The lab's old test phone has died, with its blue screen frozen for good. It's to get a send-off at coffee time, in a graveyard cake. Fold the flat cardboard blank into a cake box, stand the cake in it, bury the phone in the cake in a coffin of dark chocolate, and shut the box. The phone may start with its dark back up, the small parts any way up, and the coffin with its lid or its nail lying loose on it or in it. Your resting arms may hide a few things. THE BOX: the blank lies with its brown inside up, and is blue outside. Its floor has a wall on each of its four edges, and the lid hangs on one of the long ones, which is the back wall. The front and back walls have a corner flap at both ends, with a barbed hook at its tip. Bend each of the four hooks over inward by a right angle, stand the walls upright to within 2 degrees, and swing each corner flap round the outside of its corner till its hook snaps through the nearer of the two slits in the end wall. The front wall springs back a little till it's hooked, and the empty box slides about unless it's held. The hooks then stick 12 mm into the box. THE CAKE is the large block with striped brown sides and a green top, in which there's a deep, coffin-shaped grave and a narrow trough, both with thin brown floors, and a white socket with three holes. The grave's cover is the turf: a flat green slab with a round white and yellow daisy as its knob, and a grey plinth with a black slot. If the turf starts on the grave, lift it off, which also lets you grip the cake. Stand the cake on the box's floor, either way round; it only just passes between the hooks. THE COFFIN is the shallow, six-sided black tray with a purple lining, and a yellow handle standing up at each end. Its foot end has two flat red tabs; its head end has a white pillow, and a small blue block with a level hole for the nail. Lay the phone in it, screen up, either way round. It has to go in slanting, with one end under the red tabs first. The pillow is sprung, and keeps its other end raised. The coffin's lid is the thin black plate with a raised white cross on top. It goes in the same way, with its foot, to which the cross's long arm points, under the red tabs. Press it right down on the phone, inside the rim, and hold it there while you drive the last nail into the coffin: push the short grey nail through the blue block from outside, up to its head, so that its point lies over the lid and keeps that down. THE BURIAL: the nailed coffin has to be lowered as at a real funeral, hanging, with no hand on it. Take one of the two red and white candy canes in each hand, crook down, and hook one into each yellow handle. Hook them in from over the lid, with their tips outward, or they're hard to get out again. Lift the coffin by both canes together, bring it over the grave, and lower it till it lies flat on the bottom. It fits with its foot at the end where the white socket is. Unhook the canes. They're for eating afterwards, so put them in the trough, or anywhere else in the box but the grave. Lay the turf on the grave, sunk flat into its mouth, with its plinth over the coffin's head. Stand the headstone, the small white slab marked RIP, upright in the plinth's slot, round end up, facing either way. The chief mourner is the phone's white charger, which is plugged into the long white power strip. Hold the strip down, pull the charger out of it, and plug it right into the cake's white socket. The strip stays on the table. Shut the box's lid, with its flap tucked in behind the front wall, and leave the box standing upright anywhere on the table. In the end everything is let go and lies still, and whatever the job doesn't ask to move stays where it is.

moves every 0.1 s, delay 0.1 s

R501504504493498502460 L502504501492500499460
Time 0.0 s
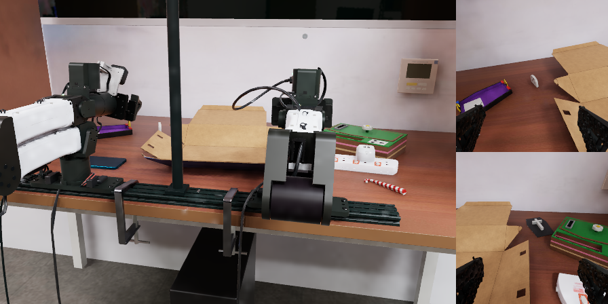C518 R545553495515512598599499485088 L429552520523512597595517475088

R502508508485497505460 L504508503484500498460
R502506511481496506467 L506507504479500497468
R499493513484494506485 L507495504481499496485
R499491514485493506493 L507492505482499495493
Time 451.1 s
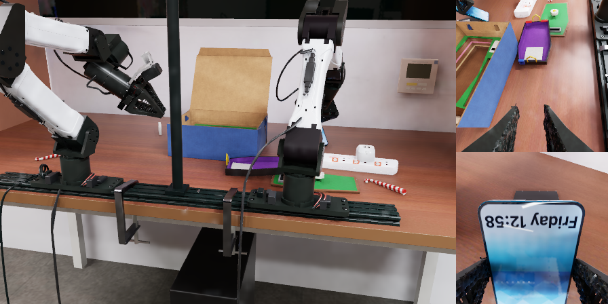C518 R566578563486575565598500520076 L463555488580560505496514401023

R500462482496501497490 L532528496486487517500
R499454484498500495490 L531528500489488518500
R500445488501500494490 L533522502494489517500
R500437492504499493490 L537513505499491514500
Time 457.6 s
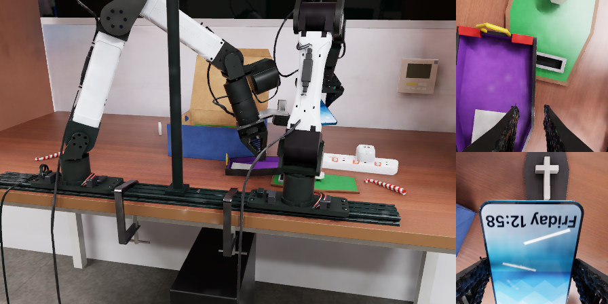C518 R564560541493591541598499519076 L522581479535594496499496400023

L492512498
L492511498
L493510498
L493510498
L493510499
L493510499
L493510499
L493510499
L493510499
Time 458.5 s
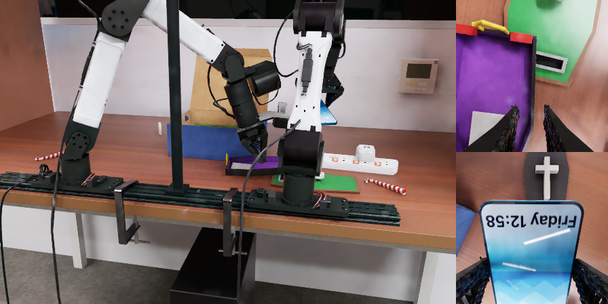C518 R564560541493591541598499519076 L522582479535594496499496400023

L493508499
L496505499
L498502500
hold
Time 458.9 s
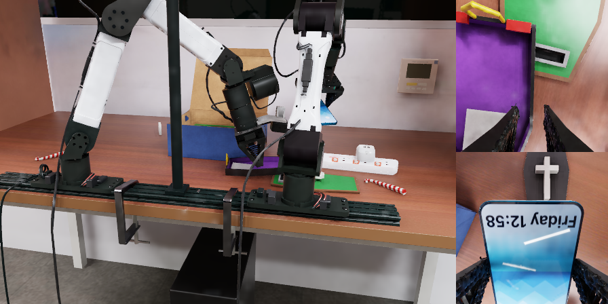C518 R564560541493591541598499519076 L520584478533594496499496400023

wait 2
L501504500
L502506500
L501506500
L501507499
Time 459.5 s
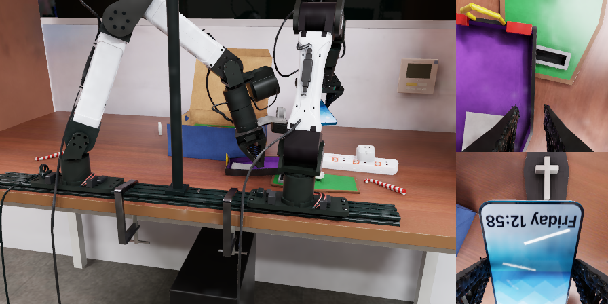C518 R564560541493591541598499519076 L521585479533594496499496400023

L502507499
L502507499
L502507499
L502508498
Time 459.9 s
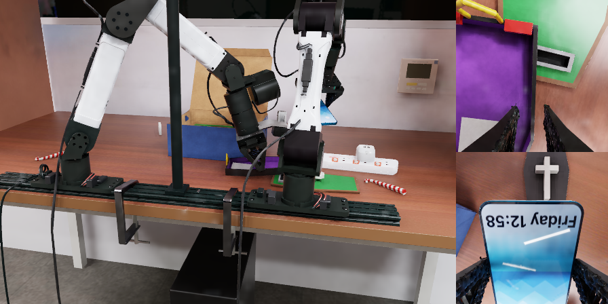C518 R564560541493591541598499519076 L522588479533594496499496400023

L502507498
L500505498
L499502499
hold
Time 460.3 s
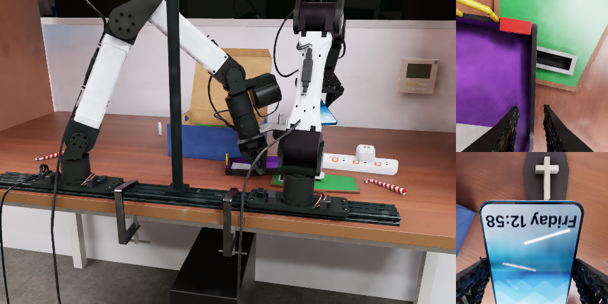C518 R564560541493591541598499519076 L522589478533594496499496400023

hold
L500501499500501500477
L500501499500501500477
L500500500500500500495
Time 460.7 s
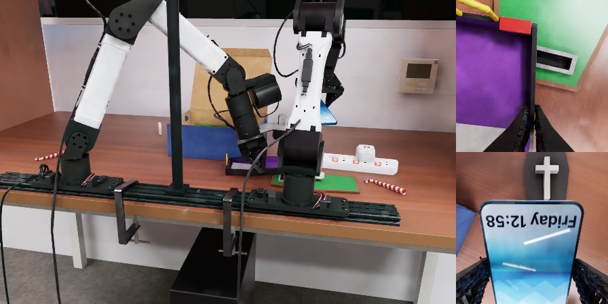C518 R564560541493591541598499519076 L522589479533594496499496400004

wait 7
L500495498
L499489497
L495485498
L491481499
L477482498500501499497
L465484497501502499497
